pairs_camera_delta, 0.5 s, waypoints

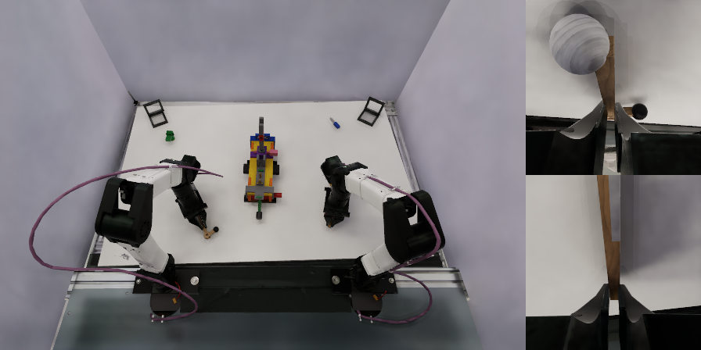R 229 157 990, 1 52 86, 97 19 -12, 9. L -207 167 996, 16 66 74, 88 -44 20, 10. Camera 961, -1 -51 -86

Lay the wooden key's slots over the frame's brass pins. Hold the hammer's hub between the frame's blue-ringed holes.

R: position x=-1 y=-16 z=-23 rotation rx=+0.1 ry=+0.0 rz=+0.0 grip=-9 | L: position x=+0 y=-20 z=-24 rotation rx=+1.4 ry=+0.2 rz=-0.2 grip=-10
